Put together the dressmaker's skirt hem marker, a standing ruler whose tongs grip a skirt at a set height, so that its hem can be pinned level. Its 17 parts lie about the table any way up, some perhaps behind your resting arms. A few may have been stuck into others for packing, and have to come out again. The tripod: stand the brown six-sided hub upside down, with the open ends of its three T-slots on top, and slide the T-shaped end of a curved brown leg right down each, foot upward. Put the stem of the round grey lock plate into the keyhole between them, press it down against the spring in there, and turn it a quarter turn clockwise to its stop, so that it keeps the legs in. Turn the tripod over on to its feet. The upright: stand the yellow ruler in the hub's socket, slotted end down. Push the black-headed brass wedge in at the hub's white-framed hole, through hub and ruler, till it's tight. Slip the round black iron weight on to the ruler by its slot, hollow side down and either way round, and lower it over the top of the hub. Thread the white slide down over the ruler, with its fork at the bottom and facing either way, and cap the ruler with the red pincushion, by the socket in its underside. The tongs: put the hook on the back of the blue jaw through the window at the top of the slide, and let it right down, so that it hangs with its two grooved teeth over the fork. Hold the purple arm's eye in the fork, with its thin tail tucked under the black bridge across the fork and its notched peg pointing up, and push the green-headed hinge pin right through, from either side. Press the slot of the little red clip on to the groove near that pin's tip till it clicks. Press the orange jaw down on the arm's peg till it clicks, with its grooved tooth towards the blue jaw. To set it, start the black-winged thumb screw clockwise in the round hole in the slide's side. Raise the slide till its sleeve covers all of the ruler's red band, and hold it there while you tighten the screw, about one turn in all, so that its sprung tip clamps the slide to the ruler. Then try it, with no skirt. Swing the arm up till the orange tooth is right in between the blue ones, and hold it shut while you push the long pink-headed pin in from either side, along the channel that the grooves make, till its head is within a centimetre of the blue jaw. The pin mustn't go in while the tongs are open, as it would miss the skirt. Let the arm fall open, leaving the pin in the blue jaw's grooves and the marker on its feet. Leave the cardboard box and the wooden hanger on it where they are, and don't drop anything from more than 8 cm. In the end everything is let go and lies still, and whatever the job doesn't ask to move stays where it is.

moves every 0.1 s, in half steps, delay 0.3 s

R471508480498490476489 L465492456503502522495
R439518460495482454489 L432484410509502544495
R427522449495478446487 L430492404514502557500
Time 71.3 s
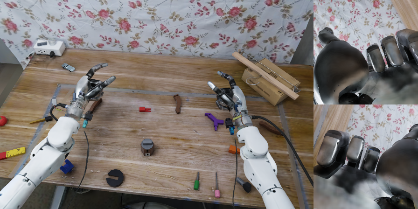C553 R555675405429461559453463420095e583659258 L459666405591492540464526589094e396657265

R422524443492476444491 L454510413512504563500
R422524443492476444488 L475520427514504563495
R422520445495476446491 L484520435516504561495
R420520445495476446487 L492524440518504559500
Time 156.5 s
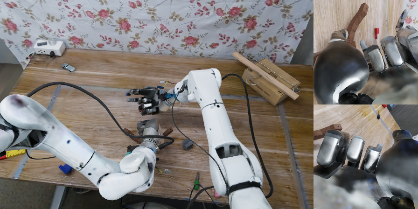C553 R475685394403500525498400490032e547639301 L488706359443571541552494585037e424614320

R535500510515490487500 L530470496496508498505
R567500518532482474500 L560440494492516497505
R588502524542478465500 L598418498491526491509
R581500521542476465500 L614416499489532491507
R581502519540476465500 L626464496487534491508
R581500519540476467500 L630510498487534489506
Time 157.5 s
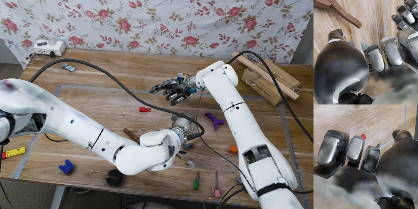C553 R500684401404526506474420446032e566638298 L521695356463581546577499564051e427606322

R542508505519488483500 L528544494496506498500
R512506497504496496500 L508518496
R496504494e506494502 L502504496
hold
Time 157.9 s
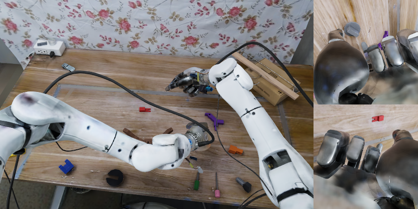C553 R515684405411545503469443424032e576638295 L533708355471584545584500555051e433614321

R504500502
hold
hold
hold
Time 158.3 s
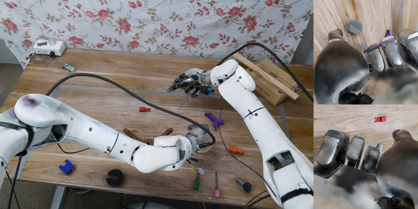C553 R515685405411546502469444423032e578637295 L534709355471585545584500554051e434615321

hold
hold
hold
hold
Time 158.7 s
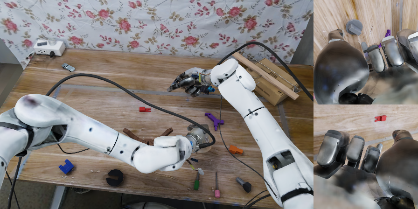C553 R515685405411546502470444423032e578637295 L534710355471585545584500554051e434615320

hold
L499514518
L500526534500500502500
L496530530
L497526518
L495526510500500500494
L493526508500500500494
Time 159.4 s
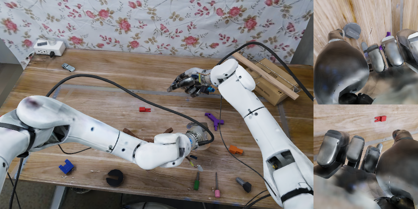C553 R515685405411546501470444423032e578637295 L533713360470584545584500555051e435616320

L496520500500500502491
L500514494500502502493
L504508494500502500460
L500506496498500500461
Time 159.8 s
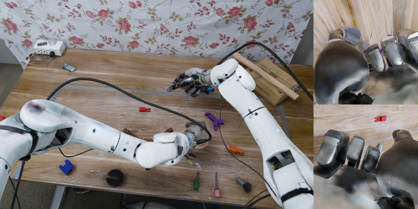C553 R515685405411546502470444423032e578637295 L533717362470584545583500555046e436618319

L498480496498500500472
L498454496500500500472
L500434504502502500472
L501428508
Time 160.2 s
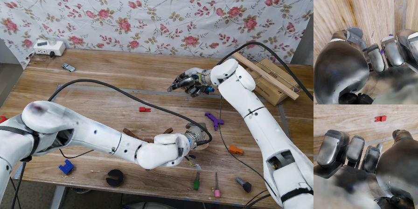C553 R515685405411546502470444423033e578637295 L533717361470584545584500555032e436618319

L499454508
L500482506
hold
hold
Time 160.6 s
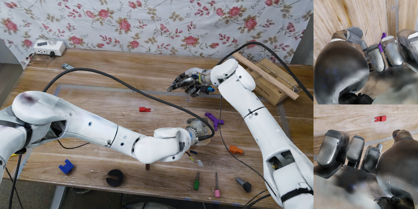C553 R515685405411546502470444423033e578637295 L533707361471584545584500554032e434613321

hold
L470462496495480488490
L441422494490460475490
L430412494488452469490
L426422495488452469490
L425452491488454471490
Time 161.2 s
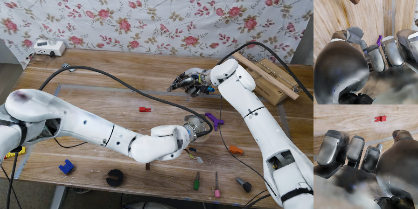C553 R515685405411546502470444423033e578637295 L530701360471587541578497562032e429612321

L427474489488454471490
L425506487486454471490
L427528487486452471490
L427554485486454473490e456592441
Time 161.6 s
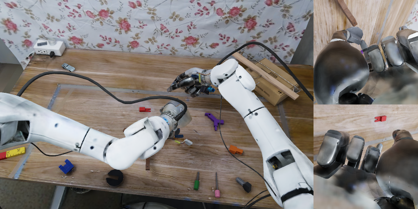C553 R515685405411546502470444423033e578637295 L515687360480595526551488585032e415613318

L433568482486458473490e455604425
L435578480484460475490
L443574484489464479490
L467544490493480488490
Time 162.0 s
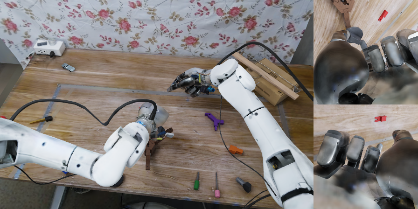C553 R515685405411546502470444423033e578637295 L502691360494599515518487597032e407625310

L485522491496494498490e492526474
Le497512488
hold
hold
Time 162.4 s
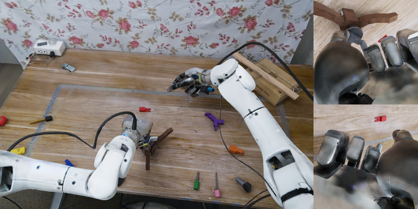C553 R515685405411546502470444423033e578637295 L493702357503600508498492600032e402637299

hold
hold
hold
hold
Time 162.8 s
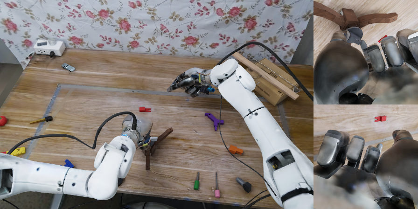C553 R515685405411546502470444423033e580637293 L493702357503600508498492600032e402639298

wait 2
R509496455515484487500
R519492413528468474500
R523498386534460468500
R518504381532460468500
R517504383532460470500
R517502387532460470500
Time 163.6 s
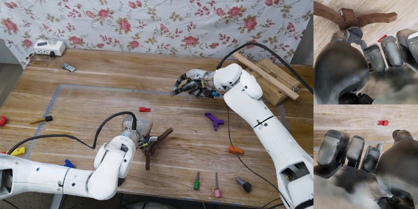C553 R518682395417556497475459412033e588638286 L493702357503600508498492600032e402639298

R515504395532462468500
R512506397532460468500
R506508401532460470500
R506510405532462470500
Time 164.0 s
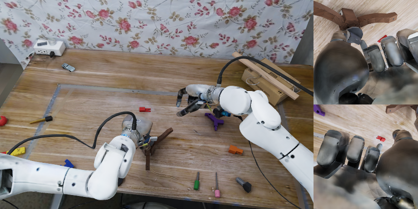C553 R522681374434575493495486401033e603635269 L493702357503600508498492600032e402639298

R498514410530460470500
R493516414530460468500
R487516425530462468500
R481520427530462470500e512480463
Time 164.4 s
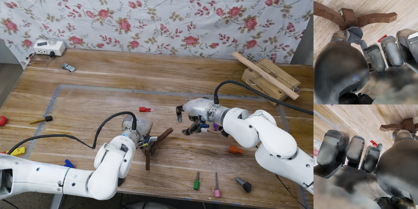C553 R523681356454589498523510403033e614626256 L493702357503600508498492600032e402639298

R476524433530460470500e504496466
R472528438528462470500
R467528446530462472500
R461528450530460472500
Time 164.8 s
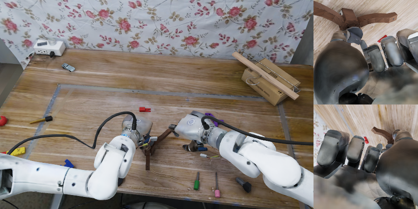C553 R521684342478596514556524421033e617619249 L493702357503600508498492600032e402639298

R455532455528462472500e485548485
R450530463530462472500e479562485
R446532469528464474500
R446532473526464474500
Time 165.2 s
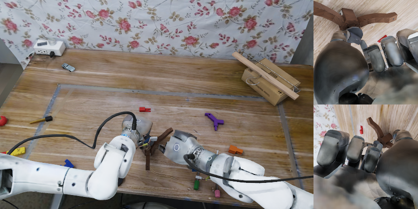C553 R516689335492595531578526443033e617621246 L493702357503600508498492600032e402639298

R447528479525468476500
R451524487525470478500
R451524489523472481500
R455524491521474483500
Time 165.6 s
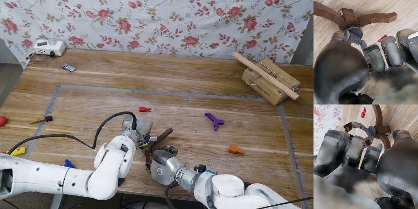C553 R507695330501586551594516471033e612632245 L493702357503600508498492600032e402639298

R455522491519474483500
R457522493521476483500
R472512496511486491500
R486504493
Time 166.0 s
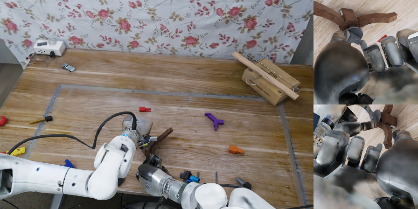C553 R498701329501575567600503495033e607640247 L493702357503600508498492600032e402639298

R496498500
R496498500
R496498500
R496496502
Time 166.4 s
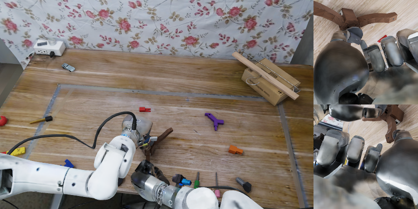C553 R495703328500571570600499501033e605643248 L493702357503600508498492600032e402639298

R498498502
hold
hold
hold
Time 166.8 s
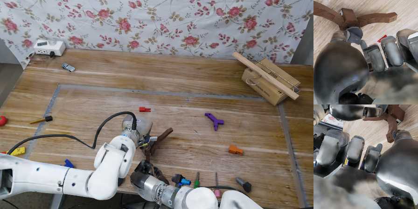C553 R494702328500571570600499501033e605643249 L493702357503600508498492600032e402639298

R501510512
R501518522
R503518522
R501514516
R499514514
R497510510
R499508508500500500494
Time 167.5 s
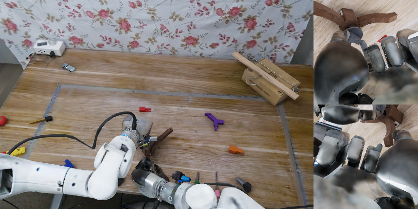C553 R495705332500571570600499501033e604644250 L493702357503600508498492600032e402639298

R499508508500500500494
R499510510
R496510506500500500494
R496510502500500500494
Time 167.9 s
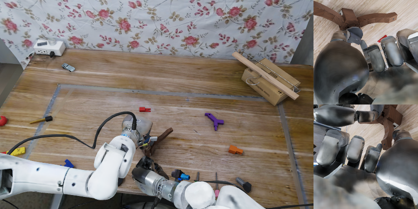C553 R495708334501571570600498501029e603646250 L493702357503600508498492600032e402639298

R496506500500498502491
R498502500500498502494
hold
hold
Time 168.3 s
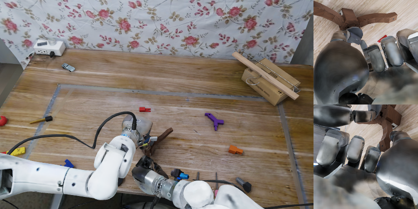C553 R494709335500571570600498501020e602646251 L493702357503600508498492600032e402639298

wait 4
L500506500500498500490
L498512498
L500510498502498498490e500526476
L502506498e501524478
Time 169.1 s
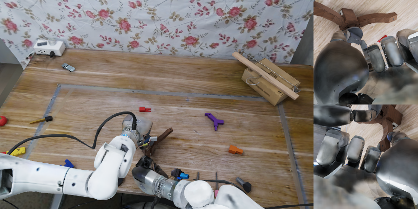C553 R494710335500571570600499502015e602646251 L493702357503600508498492600032e402639298

L500506496
L500504496
hold
hold
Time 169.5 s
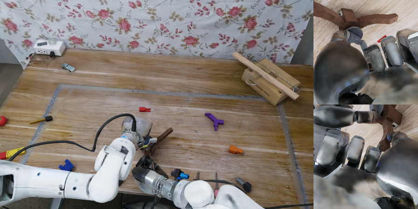C553 R494710335500571570600499502015e602646251 L493703357504600509497491600032e402642295

L500502500
L500506500
L500510500
L502510500e504528474
L502508498e502524476
L500508496
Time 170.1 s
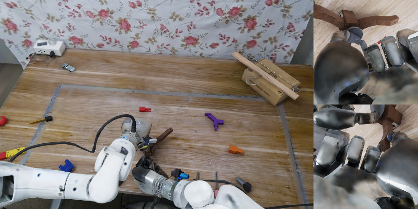C553 R494710335500571570600499502015e602646251 L493704357504600509496491600032e402643294

L500504496
hold
hold
L502504500500498500490
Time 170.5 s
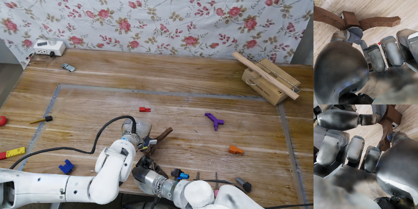C553 R494710335500571570600499502015e602646251 L493705357504600509496491600032e402645291

L500510500
L500516500
L500518498500498502490e508530469
L500510500e508528471
L500512494
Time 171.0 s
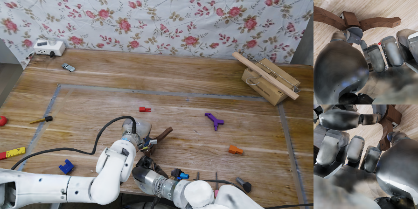C553 R494710335500571570600499502015e602646251 L493706358504599509495491599032e403646291

L500508494
L500508494
L500508494
L500508494
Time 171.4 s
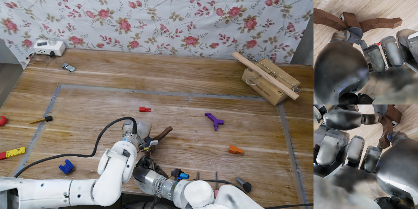C553 R494710335500571570600499502015e602646251 L493707358503599511494490599032e402649287

L500508494
L500508494
L500508494
L500508494
L500508494
L500508494
L500508494
L500508496496516500490
L500510500498530500490
L486508503498534500490
L482508501498534502490
L480508501498534504490
L480508503498534504490
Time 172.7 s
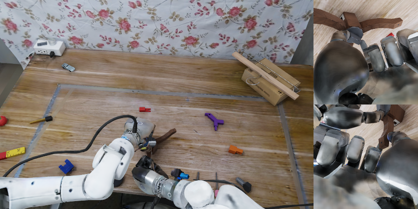C553 R494710335500571570600499502015e602646251 L495707358506599510509490599032e398646286

L480506505498534502490
L480506505498534502490
L478506507500532504490
L481504509500532504490
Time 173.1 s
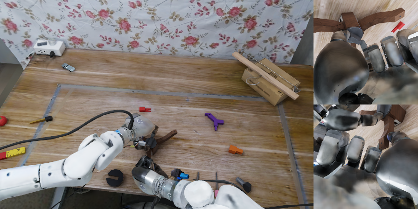C553 R494710335499571570600499502015e602646251 L495707358509599508536490593032e388638285

L483504511500534504490
L483506511500534504490
L485504513500534502490
L487504513500534502490
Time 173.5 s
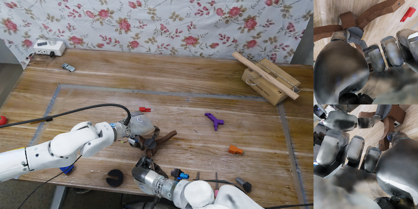C553 R494710335499571570600499502015e602646251 L495707357510599505559490580032e384631288

L489504513502534504490
L493504512502534504490
L493504512502534502490
L495504512502534502490
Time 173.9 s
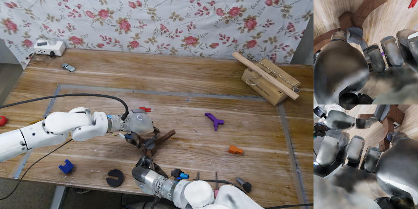C553 R494710335499571570600499502015e602646251 L494707357511599502578490562032e386627294

L495504512502534502490
L497504512502536504490
L497504512502536504490
L499504512502534504490
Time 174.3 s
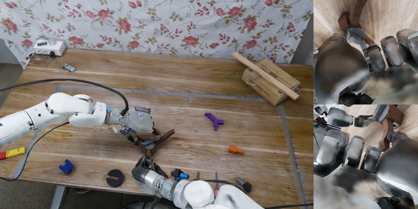C553 R494710335499571570600499502015e602646251 L493707357512599499591489540032e394624302

L499504512502534504490
L499504510502536504490
L499506512502536504490
L501504510502536504490
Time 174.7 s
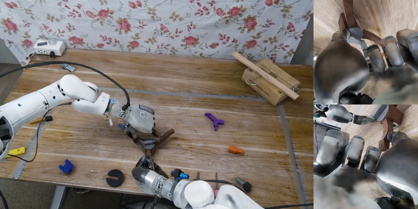C553 R494710335499571570600499502015e602646251 L493707358512599497598489515032e407621312

L499506508502522506490
L499506508504508508490
L490506507504502506490
L490506505
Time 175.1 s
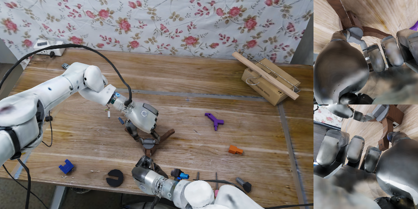C553 R494710335499571570600499502015e602646251 L494706358512599493599488491032e426616320

L488506505
L488506507
L490506505
L490506505
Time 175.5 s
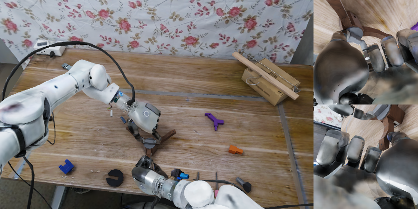C553 R494710335499571570600499502015e602646251 L494707358510599494599489489032e429615320

L490506505
L490506505
L490506505
L490506505
L490506505
R500500500500500500518 L496502502500500500523
R500500500500500500518 L500500500500500500523
R498496500500500500507 L498500504500500500519
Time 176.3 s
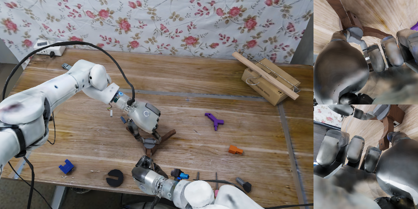C553 R494709335499571570600499502015e602646251 L494707359510599494599489489032e429615320

R496488498 L502492506
R495472482 L502470506
R496458470 L504448504
R497456460 L502432506
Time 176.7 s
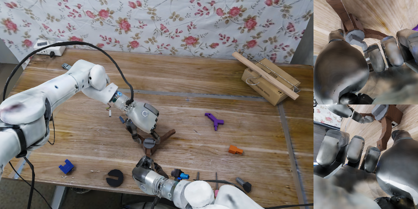C553 R494710335500571570600498501029e603646250 L492708360509599494599490489048e429614321

R497456458 L501432508
R496474474 L502454506
R495488490 L506476504
R498498498 L506490500
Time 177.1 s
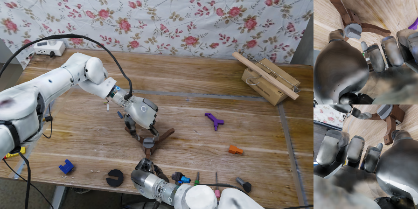C553 R495703329500571570600498501029e605644249 L491700360508599494599491489048e427611321

R498496498 L508490499
R498496498 L508490499
R498498498 L508490499
L508492497
L506496498
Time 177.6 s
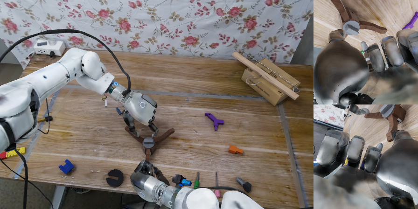C553 R494701327500571570600499502029e606642248 L491697361509599495599490489048e424609321

hold
hold
hold
R517480483495508508500 L502488476524496502493
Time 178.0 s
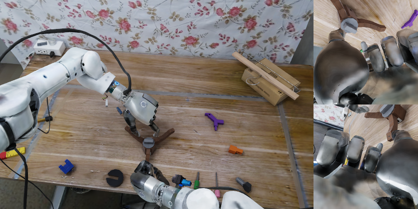C553 R494701327500571570600499502029e606642248 L492696360510599494599489489048e423609321

R534462468489516515500 L505476450550494505493
R556450460483524521500 L499494426564492504492e283528392
R567444456480528527500 L490520412572488505494e306538372
R580446471478532527500 L490550406567488506500e350548375
R587456482476534528500 L494568402556488504500e393556387
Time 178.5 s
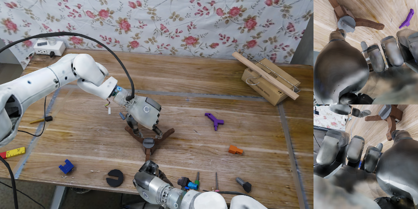C553 R500694322498577564599510491029e612632244 L494696358508599515599494488040e406612314

R595470518476534530500 L497550420526494500500e443538429
R611474539469542542500e489498356 L499526446
R629480568463548546500e486522367 L498504494
R650484595463554548500e483532389
